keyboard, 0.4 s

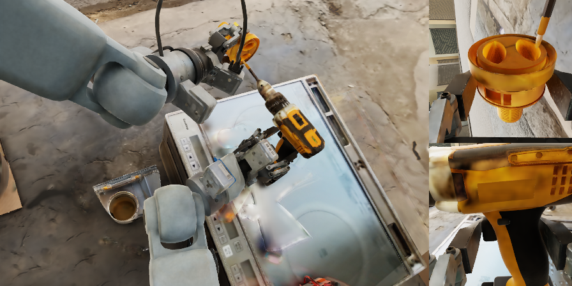R 271 525 236, 82 10 56, 57 -2 -82, 57. L 146 461 412, 65 34 68, -20 94 -28, 62. Camera 863, 18 91 37, 98 -20 0

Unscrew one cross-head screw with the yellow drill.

R> x1 L> x41
